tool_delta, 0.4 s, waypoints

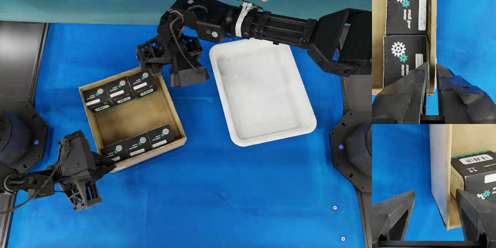R -62 623 326, -24 96 -11, -91 -26 -33, 40. L -177 610 81, 61 76 23, 34 1 -94, 6. Camera 687, -1 96 28, 100 1 0

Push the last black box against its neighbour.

R498498494499499500501 L500500500500500500495
